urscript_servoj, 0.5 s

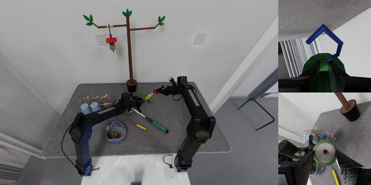R joints -3 98 94 -44 -59 5, 427 -183 294, 37 83 -41, 44 -55 -71, 46. L joints -36 108 76 11 21 -156, 414 -82 205, 47 -81 -36, 88 41 24, 16. Camera -125 -22 880, 68 -3 -73, -4 -100 1
servoj([-0.0605, 1.7066, 1.6384, -0.7713, -1.0302, 0.0841]) # right
rq_move(132) # right
servoj([-0.6367, 1.8850, 1.3289, 0.1900, 0.3704, -2.7187]) # left
rq_move(212) # left

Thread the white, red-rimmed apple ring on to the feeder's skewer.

servoj([-0.0100, 1.6689, 1.5210, -0.6190, -0.9826, 0.1645]) # right
rq_move(255) # right
servoj([-0.6367, 1.8850, 1.3289, 0.1892, 0.3734, -2.7178]) # left
rq_move(255) # left
